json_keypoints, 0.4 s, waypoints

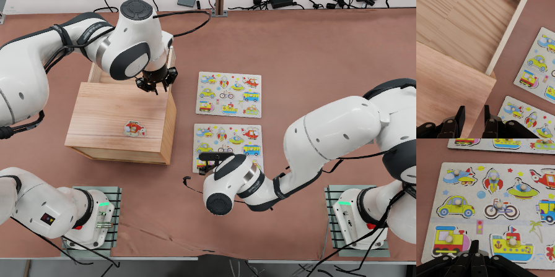R 159 28 57, 49 1 -87, -1 -100 -2, 0. L 385 219 271, 1 5 -100, 37 -93 -5, 30. Camera -52 39 1041, 31 2 -95, 0 -100 -2
{"right": {"points": [100.0, 27.1, 161.5, 159.5, 38.3, 57.4, 159.3, 18.3, 57.1]}, "left": {"points": [384.3, 212.9, 390.4, 394.4, 196.0, 269.5, 375.9, 242.2, 271.7]}}

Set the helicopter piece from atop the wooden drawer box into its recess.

{"right": {"points": [99.7, 26.8, 153.6, 159.1, 36.6, 49.3, 158.9, 16.6, 49.2]}, "left": {"points": [259.4, 316.8, 383.5, 276.7, 298.7, 263.6, 242.7, 334.5, 263.5]}}
